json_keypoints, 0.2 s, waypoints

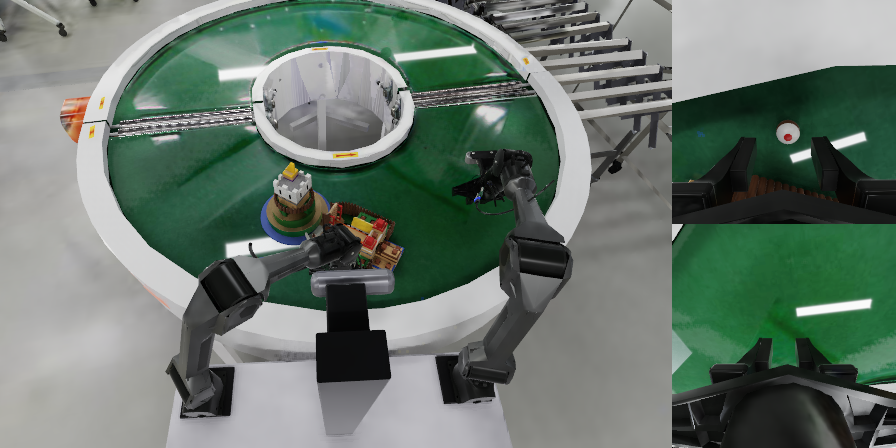R 417 -388 145, 30 -5 -95, 2 100 -5, 23. L 224 -21 48, 0 -2 -100, 22 98 -2, 48. Camera -181 28 920, 57 -4 -82, -5 -100 1
{"right": {"points": [381.0, -381.6, 259.0, 416.6, -409.6, 145.8, 417.4, -366.4, 143.7]}, "left": {"points": [223.7, -18.7, 167.7, 230.9, 12.2, 47.0, 216.2, -54.2, 48.4]}}

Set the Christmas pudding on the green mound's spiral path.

{"right": {"points": [381.1, -381.3, 260.1, 416.9, -409.1, 146.9, 417.7, -365.7, 144.8]}, "left": {"points": [222.4, -16.3, 156.7, 226.9, 18.2, 37.1, 212.2, -47.1, 36.4]}}
